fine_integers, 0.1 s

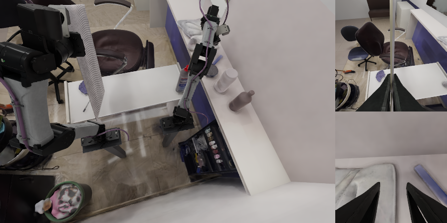R 417 -567 239, 18 -68 -72, -98 -5 -20, 48. L 225 173 488, 86 -7 -50, -10 -99 -2, 4. Camera -255 7 888, 35 -20 -91, -25 -96 12
41691,-56745,23946,18169,-18725,9238,4756,22490,17303,48817,26955,-1523,15520,351

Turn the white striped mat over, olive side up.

41606,-57111,24173,17791,-18759,9225,4888,24725,14019,51010,25944,-4409,17465,0
